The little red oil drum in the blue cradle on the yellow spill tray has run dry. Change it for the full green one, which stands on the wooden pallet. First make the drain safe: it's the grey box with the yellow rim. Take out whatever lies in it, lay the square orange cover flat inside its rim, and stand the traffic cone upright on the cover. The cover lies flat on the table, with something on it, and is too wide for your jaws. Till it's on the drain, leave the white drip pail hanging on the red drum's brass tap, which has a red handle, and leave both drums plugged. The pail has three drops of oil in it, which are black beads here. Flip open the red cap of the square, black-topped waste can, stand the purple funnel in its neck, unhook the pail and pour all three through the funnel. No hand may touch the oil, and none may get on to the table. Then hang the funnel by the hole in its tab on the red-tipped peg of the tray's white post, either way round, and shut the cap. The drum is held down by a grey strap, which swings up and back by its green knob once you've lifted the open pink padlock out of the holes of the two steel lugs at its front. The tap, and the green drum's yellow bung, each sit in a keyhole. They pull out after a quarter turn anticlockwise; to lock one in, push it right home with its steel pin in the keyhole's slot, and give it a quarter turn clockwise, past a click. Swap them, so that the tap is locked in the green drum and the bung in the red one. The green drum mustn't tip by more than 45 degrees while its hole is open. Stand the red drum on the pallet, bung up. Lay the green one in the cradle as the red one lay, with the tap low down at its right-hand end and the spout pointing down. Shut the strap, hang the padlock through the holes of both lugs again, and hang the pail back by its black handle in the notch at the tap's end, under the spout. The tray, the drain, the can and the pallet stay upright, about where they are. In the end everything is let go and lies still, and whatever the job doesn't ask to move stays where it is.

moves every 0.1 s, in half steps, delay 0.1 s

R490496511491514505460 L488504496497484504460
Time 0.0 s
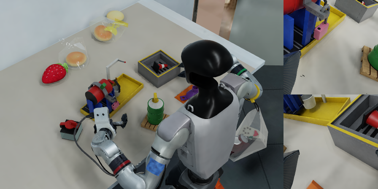C546 R538751525405532502511527596083e604738484 L476747461523524594594470485083e499740385

R483492520484526512460 L477508495495468507460
R476488525477536517466 L469506491495458509460
R476486527477538517486 L467502493495456509460
R476484527476536515495 L465504491493456509462
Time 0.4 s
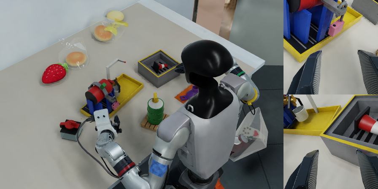C546 R535750528405526514524537590039e602741483 L472749460504528596596473504030e502742384

R476486527476536515500 L467506491493456509478
R476486527476536515500 L467506489492456511500
R476488525476536515500 L469508489492456511500
R476488525478536515500 L468508487490456511500
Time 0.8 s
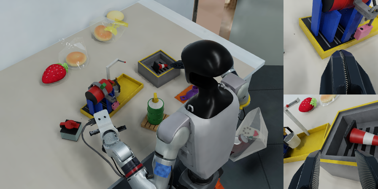C546 R531748533408521533539553576036e594747481 L466750459477531592593478531000e507745385

R476490523478534515500 L468510487491456509500
R477490521476534513500 L471512490491458509500
R477490521476534513500 L471512492491458509500
R478492515474534510500 L473512492490458511500
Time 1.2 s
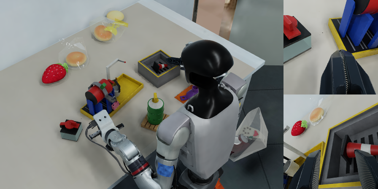C546 R527746539417519553550568553036e582751479 L459752456448534579580486558000e511750390

R478494513473532508500 L473510492490458511500
R478494509471532504500 L473510490490458511500
R483496508471530502500 L473508490490458511500
R484498502470528500500 L475510492490458511500
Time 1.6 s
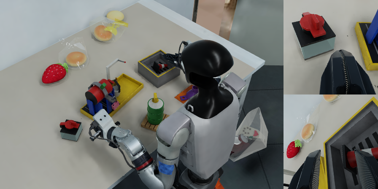C546 R525746543430527566557578528036e570752477 L453754454427534560562493578000e514753397

R486498500472526500500 L475510492491458509500
R486494498482516499500 L484506498493474507500
R487496494480516497500 L496502501495488503500e497500508
R485496494476518497500 L501500504
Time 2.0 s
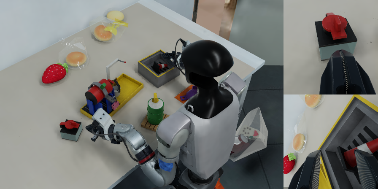C546 R525748544441538571560580507036e562751476 L449755453416533544546499589000e515755402

R481496491470522498500 L507498509
R487498492468522495500 L508500511
R487502492467522493500 L506498511
R487504492465524493500 L505498509
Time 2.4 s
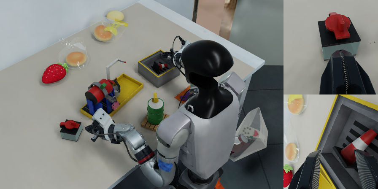C546 R525749544453553571561577482036e554747476 L449756453416533542545500589000e515754402

R485504492465524493500 L503498505
R487502492467524493500 L502498502
R487500492467522493500
R485500492467522493500
